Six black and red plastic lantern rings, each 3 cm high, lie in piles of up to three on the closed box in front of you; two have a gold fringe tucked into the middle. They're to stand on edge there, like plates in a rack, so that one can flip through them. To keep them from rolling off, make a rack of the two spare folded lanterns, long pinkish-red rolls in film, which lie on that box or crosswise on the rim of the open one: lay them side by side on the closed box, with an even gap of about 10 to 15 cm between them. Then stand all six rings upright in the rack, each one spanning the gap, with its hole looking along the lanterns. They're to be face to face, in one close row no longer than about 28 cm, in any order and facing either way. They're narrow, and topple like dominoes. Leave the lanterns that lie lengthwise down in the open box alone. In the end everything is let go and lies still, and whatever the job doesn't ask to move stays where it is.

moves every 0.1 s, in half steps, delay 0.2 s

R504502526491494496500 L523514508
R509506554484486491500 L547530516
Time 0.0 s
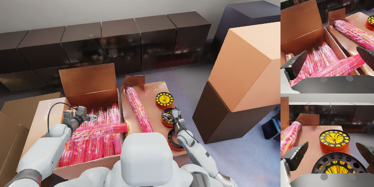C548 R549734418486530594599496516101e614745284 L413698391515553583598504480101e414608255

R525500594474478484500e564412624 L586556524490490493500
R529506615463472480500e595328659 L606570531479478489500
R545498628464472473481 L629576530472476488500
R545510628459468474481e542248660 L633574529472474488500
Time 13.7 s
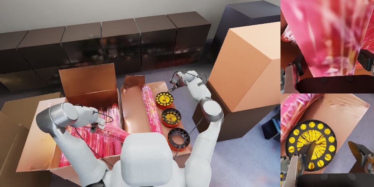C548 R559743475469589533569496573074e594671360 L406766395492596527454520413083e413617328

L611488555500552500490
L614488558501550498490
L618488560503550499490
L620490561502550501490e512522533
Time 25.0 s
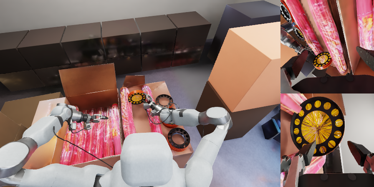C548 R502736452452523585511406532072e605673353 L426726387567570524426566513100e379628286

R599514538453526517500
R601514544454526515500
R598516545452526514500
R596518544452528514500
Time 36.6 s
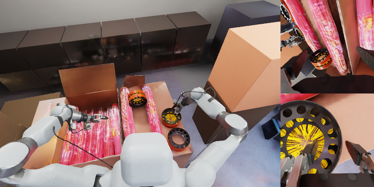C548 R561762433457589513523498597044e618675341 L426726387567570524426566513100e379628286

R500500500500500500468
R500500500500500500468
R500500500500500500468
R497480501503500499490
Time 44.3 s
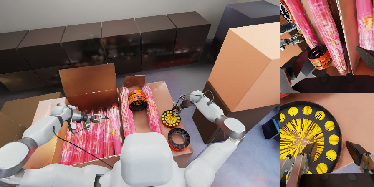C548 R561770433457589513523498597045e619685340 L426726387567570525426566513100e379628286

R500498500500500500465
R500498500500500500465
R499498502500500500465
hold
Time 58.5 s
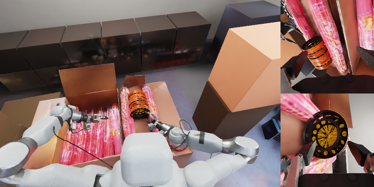C548 R506735401443536574496409542072e632693316 L426726387567570525426566513100e379628286

R594518475448504495500
R602524481448506495500
R607528483446508494500
R610534482446508494500
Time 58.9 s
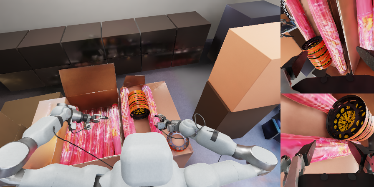C548 R524740394447565554494434575072e636688304 L426726387567570525426566513100e379628286

R615538482446508494500
R617542481445508496500
R615546482448508495500
R610550482448508495500
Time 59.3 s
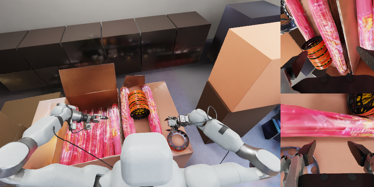C548 R545748389452584524494469595072e636686301 L426726387567570525426566513100e379628286

R584542486462506497500
R561536494477506499500
R530522496489502500500
R511508500
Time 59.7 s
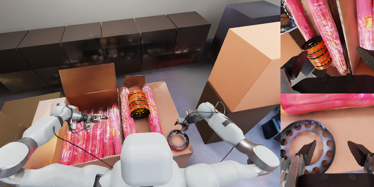C548 R562757386455589502497496600072e636687304 L426726387567570525426566513100e379628286

hold
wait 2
R498518499
R498534499
R500544496
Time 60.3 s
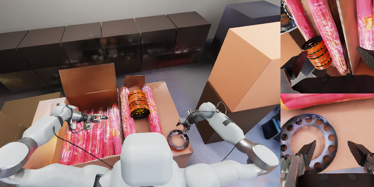C548 R563758386455589501497497600072e636687305 L426726387567570525426566513100e379628286

R501544498
R501540498
R502538496
R503522499498500499460
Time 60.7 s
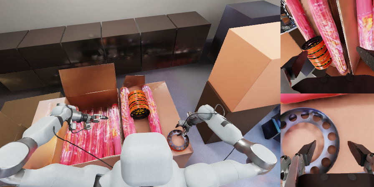C548 R563767386454589501497497600072e635688306 L426726387567570525426566513100e379628286

R503510499498500499460
R502502501500500500460
R500502500500500500460
R502502501501502498467
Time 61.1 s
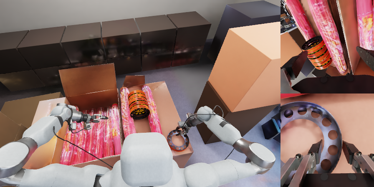C548 R563769386454589500497498600035e635688306 L426726387567570525426566513100e379628286

R502502501501502498468
R502502501500500500468
R502500501500500500469
hold
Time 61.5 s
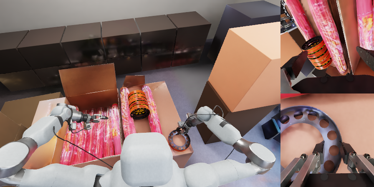C548 R563769386455589501497498600033e635688306 L426726387567570525426566513100e379628286

R501478503
R503454503
R489414519513498501490
R476388531524498504490
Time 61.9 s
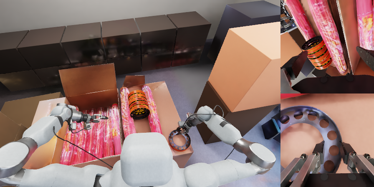C548 R564766386455589500498499600033e636688305 L426726387567570525426566513100e379628286

R456374536543494506490
R442374534554494506490
R423382526559492506490
R414392522560490507490
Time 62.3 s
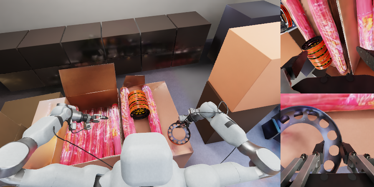C548 R558743393453585523497472596033e637686299 L426726387567570525426566513100e379628286

R404406515559490506490
R399416511559492506490
R390426507559490506490
R385436503556490507490
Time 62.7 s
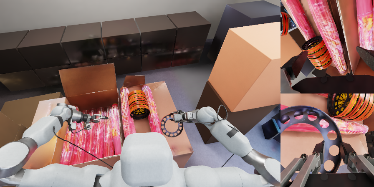C548 R542724398449566555496434575033e638685292 L426726387567570525426566513100e379628286

R376456499554490506490
R374468500554490506490
R365488500552490505490
R364504507552492505490
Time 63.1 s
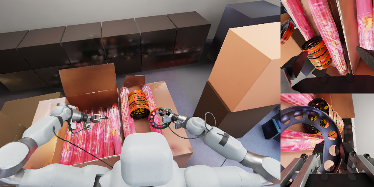C548 R520712401444534576497408539033e636687299 L426726387567570525426566513100e379628286

R374538509545490506490e452584632
R394564517539492506490e440604613
R442576527520498504490
R472572525508500501490
